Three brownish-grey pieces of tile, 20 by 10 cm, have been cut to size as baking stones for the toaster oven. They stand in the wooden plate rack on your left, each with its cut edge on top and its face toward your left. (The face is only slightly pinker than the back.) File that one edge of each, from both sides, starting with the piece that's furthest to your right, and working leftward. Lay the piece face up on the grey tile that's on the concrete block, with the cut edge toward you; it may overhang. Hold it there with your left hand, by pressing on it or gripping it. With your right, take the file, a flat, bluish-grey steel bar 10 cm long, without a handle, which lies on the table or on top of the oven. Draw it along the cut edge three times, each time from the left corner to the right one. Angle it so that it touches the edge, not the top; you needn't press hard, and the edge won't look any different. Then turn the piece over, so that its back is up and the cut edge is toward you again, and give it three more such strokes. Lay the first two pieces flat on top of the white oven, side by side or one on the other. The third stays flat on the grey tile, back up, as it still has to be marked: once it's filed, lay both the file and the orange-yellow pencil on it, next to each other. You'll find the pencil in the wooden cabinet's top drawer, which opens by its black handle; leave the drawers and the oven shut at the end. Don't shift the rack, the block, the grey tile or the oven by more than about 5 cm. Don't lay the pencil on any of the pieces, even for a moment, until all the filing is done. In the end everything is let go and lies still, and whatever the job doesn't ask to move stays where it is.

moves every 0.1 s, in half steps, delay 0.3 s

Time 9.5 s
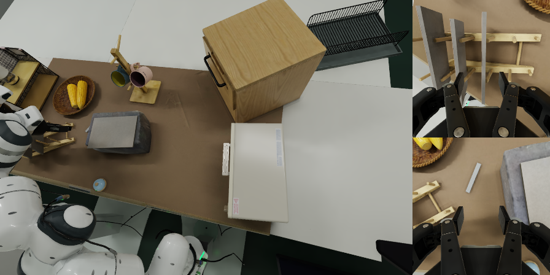C568 R303686341502594535598506479051e384624229 L246681345473596492591529529052e218603242

R459588563505496505500 L492544500
R464576558505496505500 L492540500
R472578558505496505500 L490536502
R478582556505496505500 L490534502
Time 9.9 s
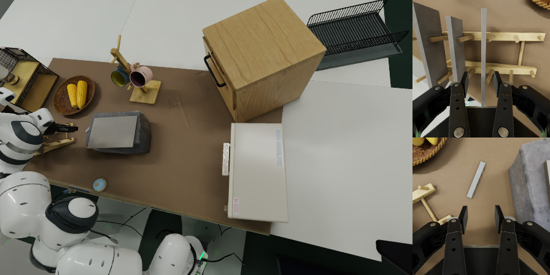C568 R300700346503594535598505478043e379633235 L245685344473596491591529529042e218603242

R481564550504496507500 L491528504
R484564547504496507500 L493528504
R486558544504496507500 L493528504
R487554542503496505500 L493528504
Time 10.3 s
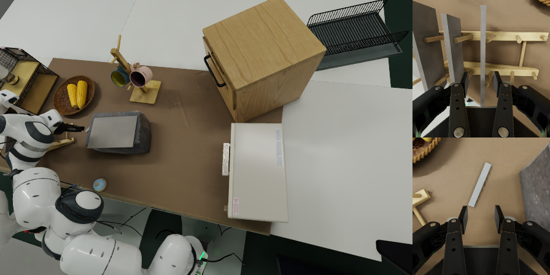C568 R298712352503594535598505478043e377642240 L245689344473596490591528529042e218603242

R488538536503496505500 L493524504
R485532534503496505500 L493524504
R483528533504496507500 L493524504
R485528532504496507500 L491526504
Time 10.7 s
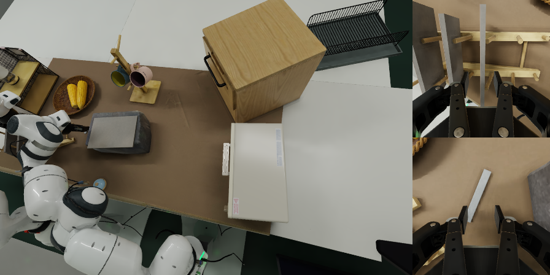C568 R298720355504594535597505478043e376648243 L244691344473596490591528529042e218603242

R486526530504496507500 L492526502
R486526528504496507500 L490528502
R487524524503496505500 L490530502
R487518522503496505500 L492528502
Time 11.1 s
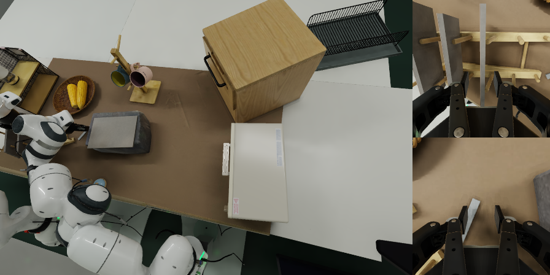C568 R298724357503594535597505478043e376652245 L244692344473596490591528529042e217603242

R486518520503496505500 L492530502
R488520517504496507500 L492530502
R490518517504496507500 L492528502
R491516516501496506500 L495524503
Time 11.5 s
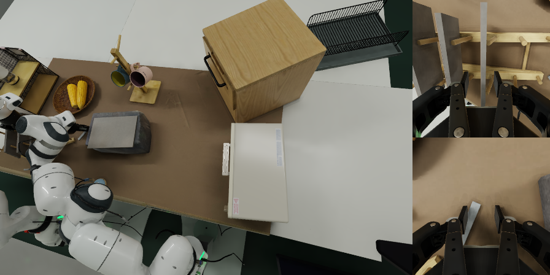C568 R298727358504593535597505478043e375654246 L243694344473596490591528529042e217603242

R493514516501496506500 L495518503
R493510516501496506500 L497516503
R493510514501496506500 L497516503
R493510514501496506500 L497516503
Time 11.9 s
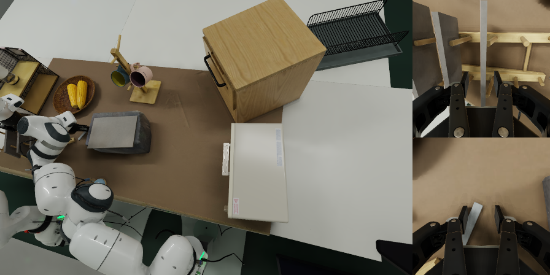C568 R297728359503593536598505479043e375655246 L243696343473596490592528529042e217603242

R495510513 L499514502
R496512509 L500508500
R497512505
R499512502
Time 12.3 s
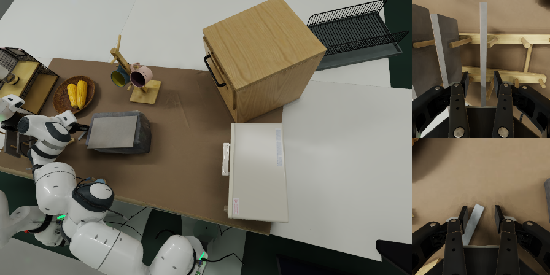C568 R297728360501593536598507479043e376655247 L242697344473596491592529528042e217603242

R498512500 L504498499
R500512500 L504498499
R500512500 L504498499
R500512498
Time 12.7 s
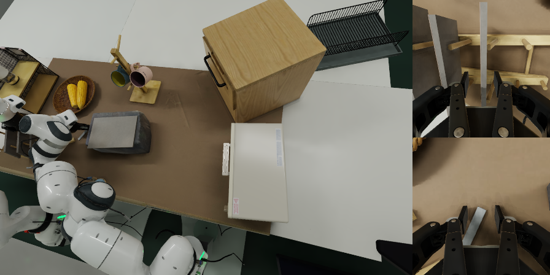C568 R296728361500593536598508480043e376655247 L242698344473596492592529528042e217604242

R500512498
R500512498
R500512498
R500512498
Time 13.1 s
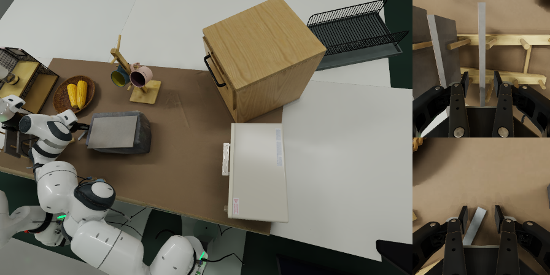C568 R296728361500593536598508480043e376656247 L242698344473596492592528528042e216604242

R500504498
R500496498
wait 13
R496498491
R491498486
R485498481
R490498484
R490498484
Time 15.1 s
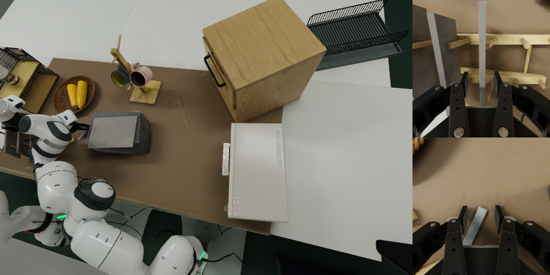C568 R296728360499593537598508481043e376656247 L242698344473596492592528528042e216604242

R492498485
R492498483
R492498481
R494498485
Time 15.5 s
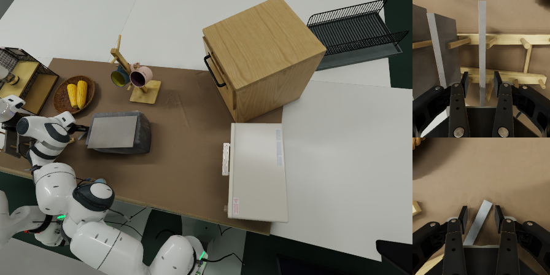C568 R293728358499593536598508482043e375656246 L242698344473596492592528528042e216604242

R497498488500506500500
R503498493500506500500
R505498495500506500500
R505498497500506500500
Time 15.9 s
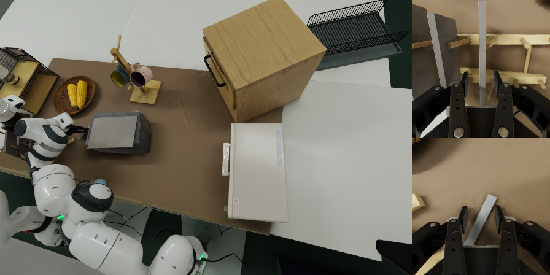C568 R292728356499593536598508483043e375656246 L242698344473596492592528528042e216604242

R505498497500506500500
R505498497500506498500
R505498495
R505498497
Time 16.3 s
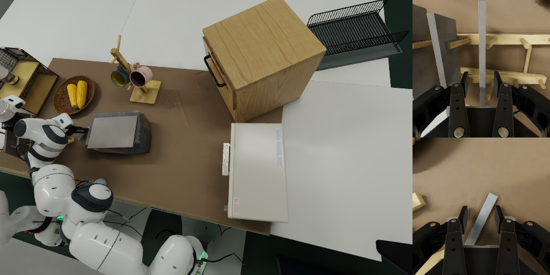C568 R291728356499593536598508482043e375656246 L242698344473596492592528528042e216604242

R504498499
R504498499
R504498499
hold
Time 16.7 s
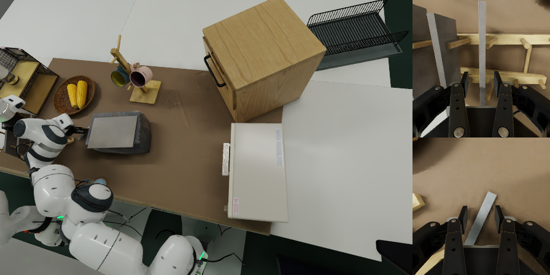C568 R292728356500593536598508480043e375656245 L242698344473596492592528528042e216604242

hold
R502498501
R500498502
hold
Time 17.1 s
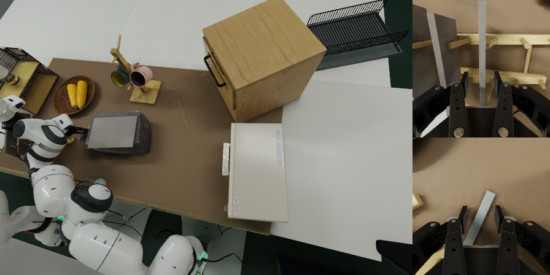C568 R292728356500593536598507480043e375656245 L242698344473596492592528528042e216604242

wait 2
R500498500500500502460
R500498500500500502460
R500498500500500502460
R500498500500500502475
R500504498500500500487
R498504499500500500487
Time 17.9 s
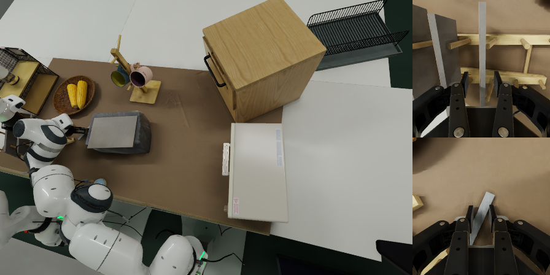C568 R292727356501593537598507480020e375656245 L242698344473596492592528528042e216604242

R498494499500500502487
R498486499
R498464490
R498444484
R499448488
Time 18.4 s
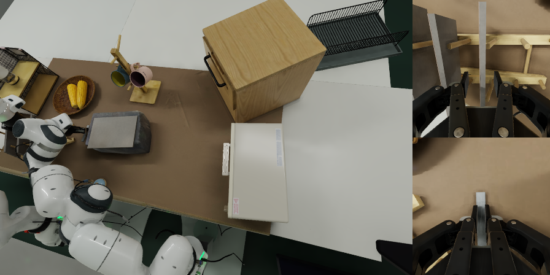C568 R292727356501593537598507480013e375655245 L242698344473596492592528528042e216604242

R502460491
R507478494
R510490498
R508494500
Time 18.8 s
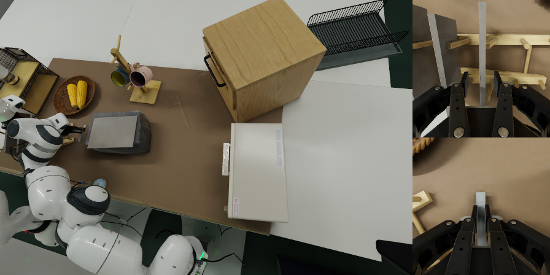C568 R291722354499593537598509480013e375652244 L242698344473596492592528528042e216604242

R504494501
R502492501
R502494500
R500496498
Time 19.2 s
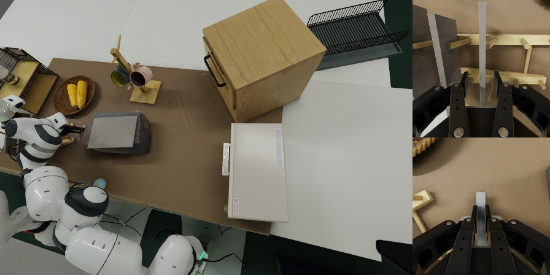C568 R292720354500593537598508480013e375650243 L242698344473596492592528528042e216604242

hold
hold
hold
hold
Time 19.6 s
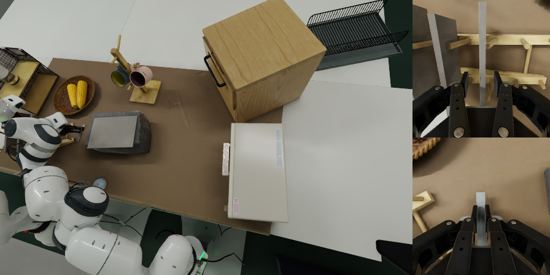C568 R292720354500593537598509480013e375650243 L242698344473596492592528528042e216604242

hold
hold
R501470494 L500500500500500500460
R501442485 L500500500500500500460
R499422480 L500500500500500500460
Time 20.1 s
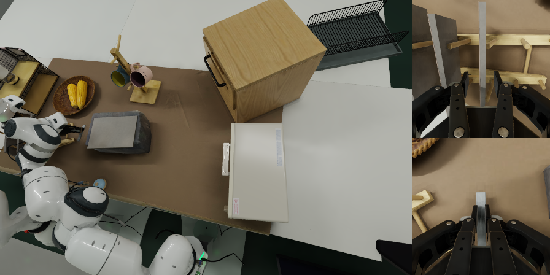C568 R292720354500593537598508480013e375649243 L242698344473596492592528528042e216604242

R500408473 L500500500500500500473
R501404469 L500500500500500500489
R503412470 L500500500500500500491
R507416470 L500500500500500500491
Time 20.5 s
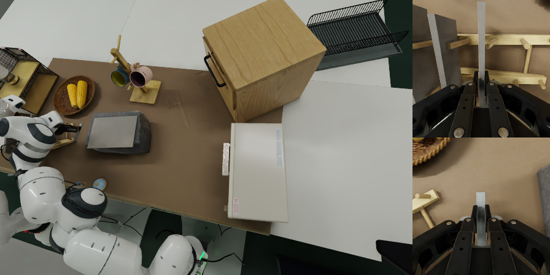C568 R292712352500593537598508480013e375647241 L242698344473596492592528528010e216604242

R510418471 L500498500500500500491
R510422471
R529420467 L506452501
R546416461 L513406503
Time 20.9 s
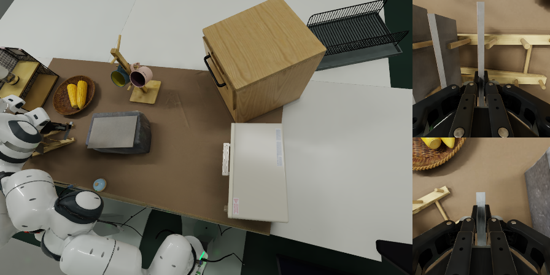C568 R292697348500593537598508480013e377640238 L242697344473596492592528528009e216604242

R565434460 L522382505
R576452458496498499490 L530378505503502495491
R581470459 L531388503503504493491
R558488468 L524426498503506493491
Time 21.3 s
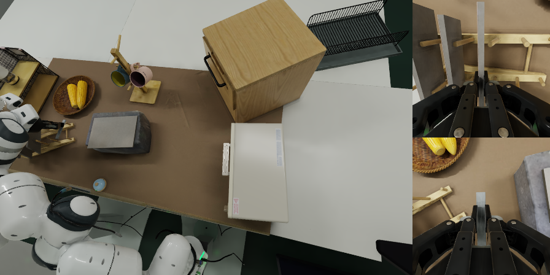C568 R296684345501592538597508479013e380632234 L243691344471595492591530528009e217604242

R559500472498494500490 L544448494504514493491
R564506475500494502490 L563462489508520492491
R573508477502494501490 L583466485511526493491
R579506476503494503490 L594474482513530495491
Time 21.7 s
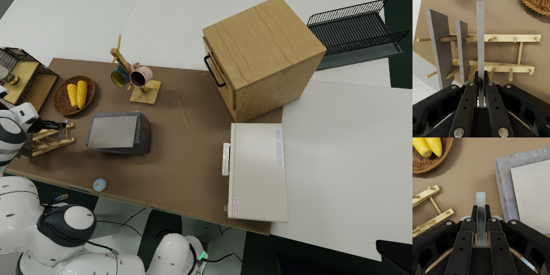C568 R307678340503593536597506477013e387620228 L247676345471595494591530528009e217603241

R584502472501494504490 L598484479515532494491
R582500471501494506490 L594496478518534496491
R581500469501494506490 L592502483519534495491
R581500469501494506490 L593504487524534497491
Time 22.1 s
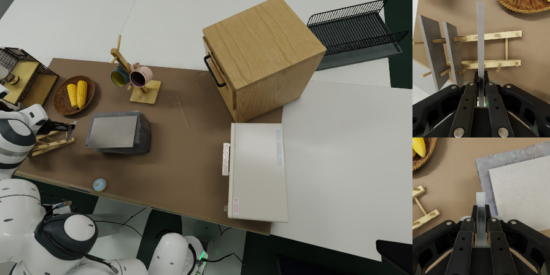C568 R319679338506593536597503476013e394613223 L258670344471596503594528519009e217604240

R577500470502494508490 L592504489524534497491
R578498472504494507490 L590504489524534498491
R578496472504494507490 L590504489525532500491
R574496473504496507490 L584506491525530500491
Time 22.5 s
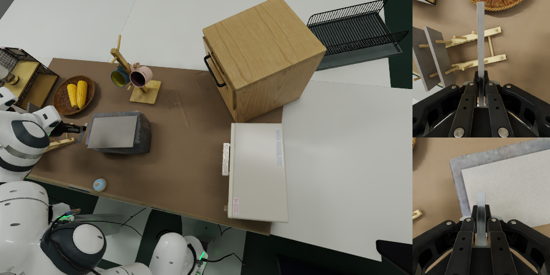C568 R334679335507594535597502476013e404605219 L273669341471595514596528505009e216604240

R572494473504496509490 L582508489525530500491
R572494475504498509490 L578510490525532502491
R571492477504498509490 L573510489525530502491
R571492477506498509490 L571510488523530503491
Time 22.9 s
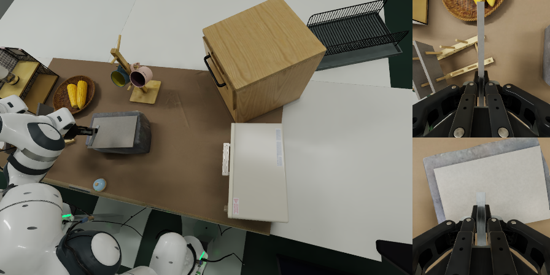C568 R348680331508594534597501477013e416600215 L286668338472592527595532492009e216604240

R573490479506498509490 L571512488524530505491
R570490482506498509490 L567512489524530505491
R574488485506498509490 L565514489524530507491
R577486486506498509490 L565516489524530507491
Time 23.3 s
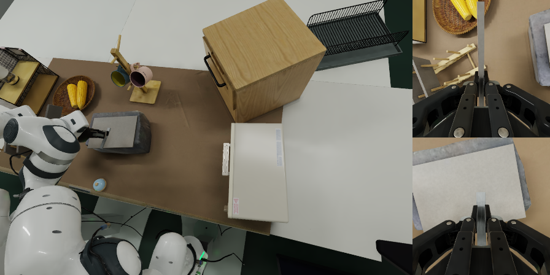C568 R362680327508594534597500477013e429597212 L296669336472587540591537481009e217603240

R575486489506498509490 L563516489522530507491
R577486486506500509490 L563518489523530509491
R579486486506500509490 L563518487523530509491
R575486489506500507490 L561520488523528509491
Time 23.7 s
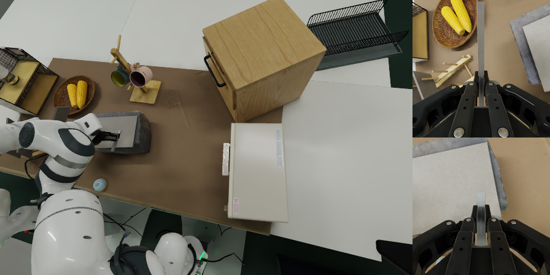C568 R375681324509594533597499477013e441596209 L305669334475581553585545472009e218603240

R579486488506500507490 L560520486523528511491
R581484487505500505490 L558522486523528511491
R581484487505498505490 L556522487521528512491
R585484486505498503490 L556524485521528512491
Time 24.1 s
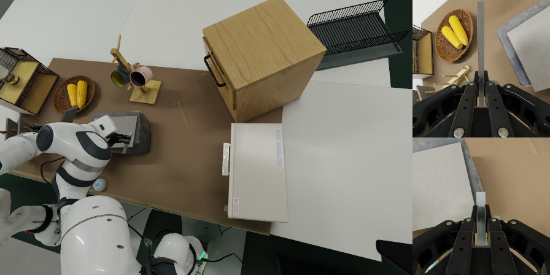C568 R389681321508594533597500476013e453597204 L314670331477573564577554466009e221602241

R589484484505496503490 L556524485522528513491
R587484486 L554524485520528514491
R589488485 L554526483520528514491
R589492487504498501490 L552526484520526516491
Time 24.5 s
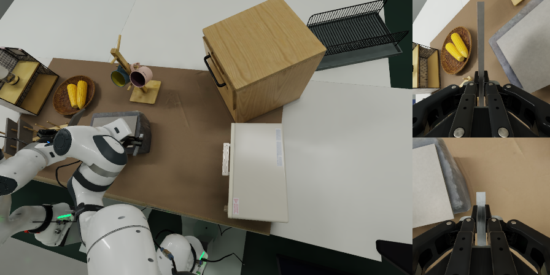C568 R402682318508594534597501475013e463599198 L321672329480564574568563463009e225601241

R588494488 L549526482520526514491
R584510489 L549528482522526515491
R580524492 L549528480523524517491
R572530493 L545528481521522518491
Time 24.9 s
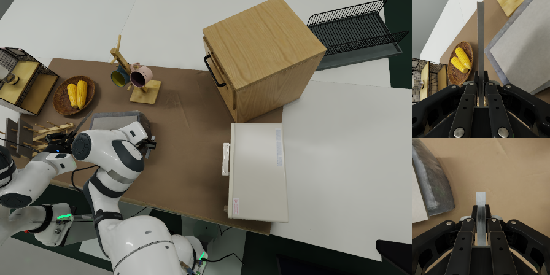C568 R415683315508594534597501474013e471602191 L328673327485554583557573462009e229600241

R555546499504496501490 L545530481521522520491
R541556507507496503490 L545528481524520523491
R532558513507498503490 L539526483524518523491
R524566517506498501490 L537524483524516523491
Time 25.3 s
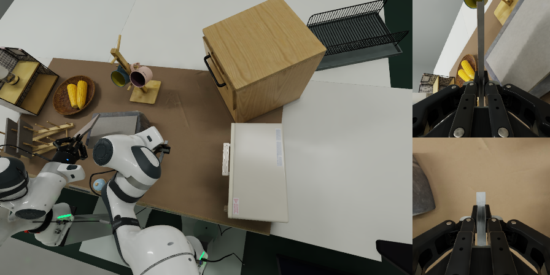C568 R427689311509594532596499474013e476605186 L336675324490544589546582465009e235598241

R521572522506500501490 L537524483524516525491
R518572527508500498490 L536522486524514523491
R517578527508502498490 L542522484527514527491
R515582529508504498490 L547522483531514528491
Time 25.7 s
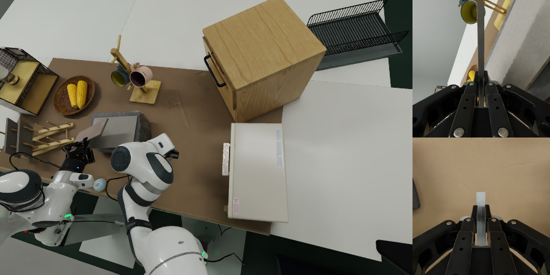C568 R431700308508594532597500475013e477606185 L342677321494532594533590471009e243597241

R515564529506504499490 L542520486526510523491
R515560531505504497490 L548530485529510526491
R514558534508504498490 L554536483532510530491
R512546534508504498490 L547552489527508527491
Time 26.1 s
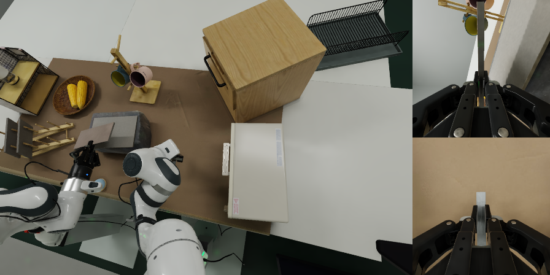C568 R432713308508594532597500476013e472603189 L348679318498519598519596481009e252597240

R510534533508504498490 L536564494519506520491
R508520533506504499490 L522566499513504513491
R506510536506502499490 L513556505509502510491
R506504534506502501490 L507544504508500506491
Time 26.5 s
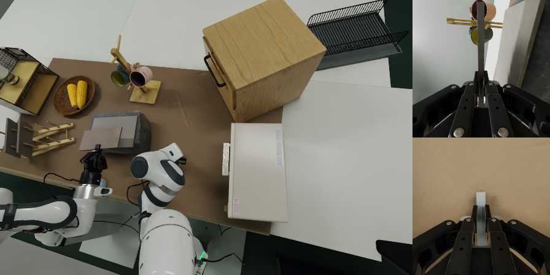C568 R433722307508594532597500475013e465600195 L355683315502506600506600494009e265599240

R506500534508502500490 L505534505505500505491
R504498534508502500490 L505528503505500505491
R504496534508502500490 L501520504503502505491
R505498532506502501490 L499520504
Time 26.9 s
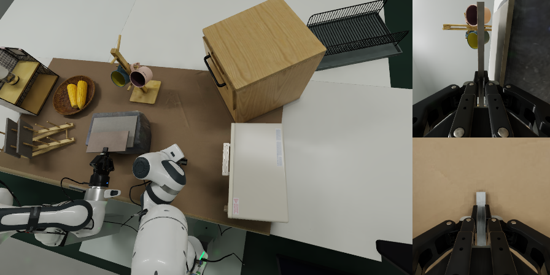C568 R433726307509594532597499475013e461598199 L357691314503502600502600498009e275601240

R505498532506502501490 L495522505
R503500532506502501490 L495524505
R505502532506502501490 L495524505
R505500532506502501490 L495520505
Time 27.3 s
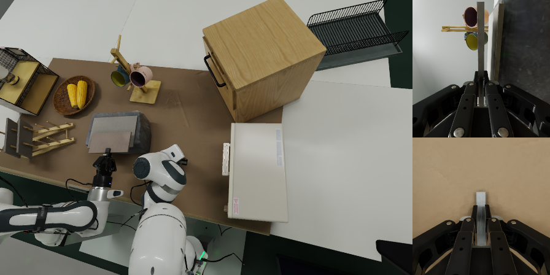C568 R433727308509594532597499475013e460598200 L358694314503501600501600499009e278603240

R505500530506502501490 L495516505
R505500530506502499490 L495510505
R505500530506502499490 L493508506
R505500530506502499490 L493508506
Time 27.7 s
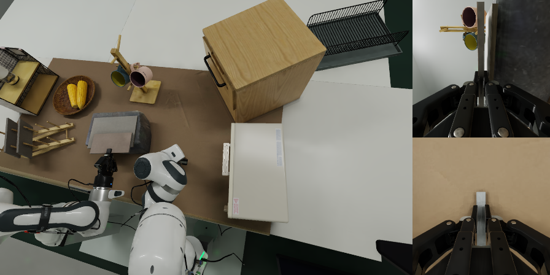C568 R433727308509594532597500475013e460598200 L358696314503501600500600499009e279603240

R506500527 L493508506
R507500521 L493508506
R500500500500500500490 L500500500
L500500500
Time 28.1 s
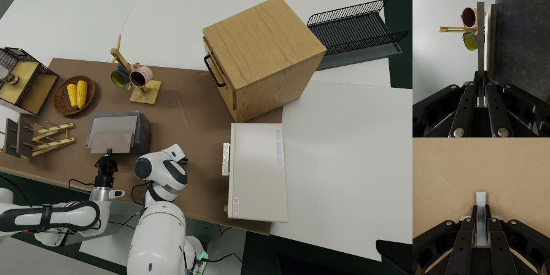C568 R433727309508594534597501475013e459598201 L359696314504501600500600499009e280603240

hold
hold
L499498502
L495500503500498498491
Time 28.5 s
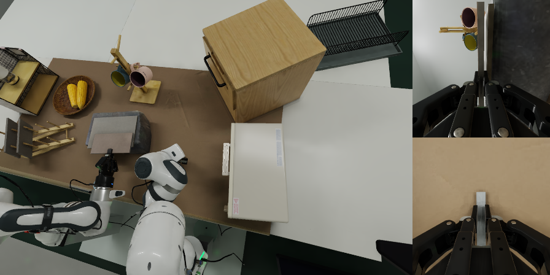C568 R433727309508594534597501475013e458598201 L359697314504500600500600500009e281604240

L495500503
L495500503
L495500503
L495500503
L495502503
L497502503
L496502501
hold
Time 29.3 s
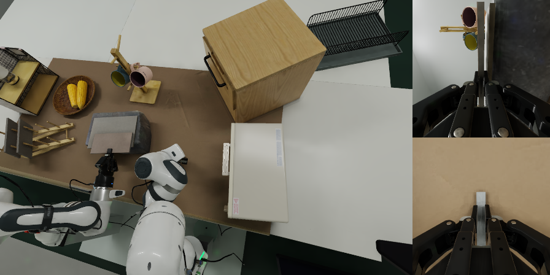C568 R433727309508594534597501475013e458598201 L358696314503500600500600500009e281604240

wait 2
R500498500500500500521
R500498500500500500521
R500496500500500500521
R500496500500500500512
